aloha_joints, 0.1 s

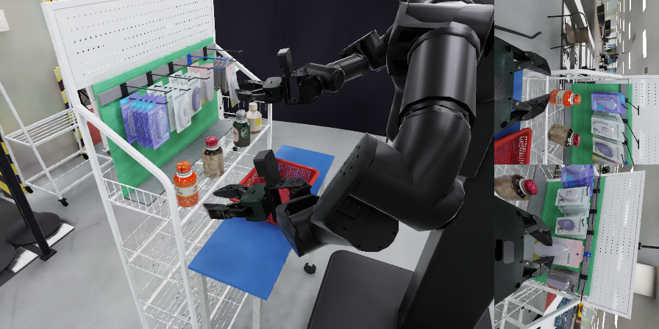R joints -32 -43 69 -118 -48 9 -62, 534 -84 230, 99 9 -14, 11 -98 14, 33. L joints 1 72 -64 -111 50 -33 46, 415 314 87, 96 0 -30, 0 -100 0, 50. Camera 50 872 618, 36 -76 -54, -91 -42 0
[0.023, 1.251, -1.118, -1.936, 0.874, -0.576, 0.802, 0.56, -0.561, -0.747, 1.210, -2.051, -0.839, 0.153, -1.086, 0.37]

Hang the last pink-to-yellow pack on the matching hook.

[0.023, 1.251, -1.118, -1.936, 0.874, -0.576, 0.802, 0.58, -0.561, -0.715, 1.210, -2.014, -0.815, 0.143, -1.104, 0.22]
